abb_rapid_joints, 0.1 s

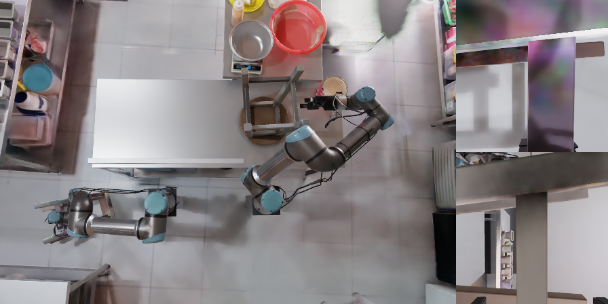R joints 38 -56 67 -12 -53 -89, 485 -442 1157, 0 100 -2, 1 2 100, 88. L joints 176 11 51 -168 -84 70, -111 1085 330, -9 29 -95, -28 91 31, 31. Camera 3 -3 2736, 15 -4 -99, -1 -100 4
T_ROB_R: MoveAbsJ [37.7,-56.5,67.1,-11.9,-52.5,-88.9], vmax, fine, tool0;
T_ROB_R: g_MoveTo 87.6;
T_ROB_L: MoveAbsJ [175.9,11.0,50.6,-168.3,-83.6,69.9], vmax, fine, tool0;
T_ROB_L: g_MoveTo 30.6;

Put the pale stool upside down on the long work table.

T_ROB_L: MoveAbsJ [176.2,10.0,51.9,-172.7,-82.1,70.6], vmax, fine, tool0;
T_ROB_L: g_MoveTo 0.1;
